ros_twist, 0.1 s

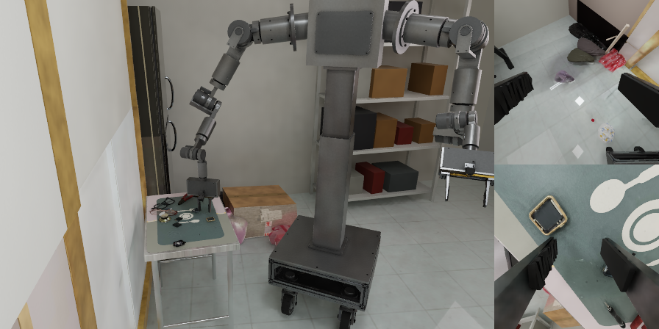R 358 -582 49, 0 1 -100, 19 -98 -1, 49. L 621 522 437, 72 0 -69, -1 -100 -1, 96. Base. Camera 1844 346 930, -85 -39 -34, -42 91 0

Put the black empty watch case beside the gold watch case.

right_twist: {linear: {x: -0.122, y: -0.272, z: -0.058}, angular: {x: -0.07, y: 0.00, z: -0.98}}
right_gripper: {position: 0.048}
left_twist: {linear: {x: 0.000, y: 0.000, z: 0.000}, angular: {x: 0.00, y: 0.00, z: 0.00}}
left_gripper: {position: 0.096}
cmd_vel: {linear: {x: 0.000, y: 0.000}, angular: {z: -0.02}}
